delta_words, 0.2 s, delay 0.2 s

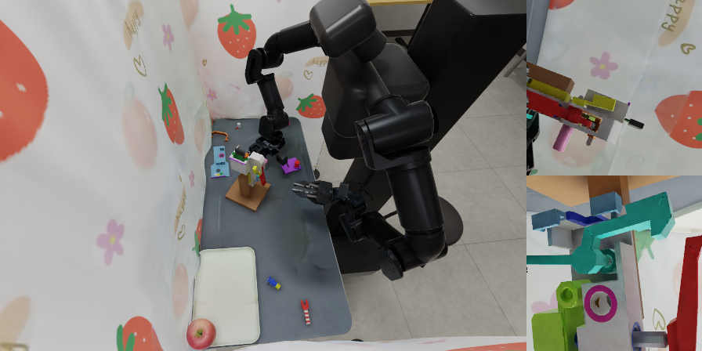R -95 857 628, -71 6 -70, -13 -99 4, 6. L 125 782 477, -97 0 25, 23 -34 91, 16. Camera 956, 0 83 56, 100 0 0

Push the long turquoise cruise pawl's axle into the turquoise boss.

R left 3 near 4 tipaway 0 close 6 L right 0
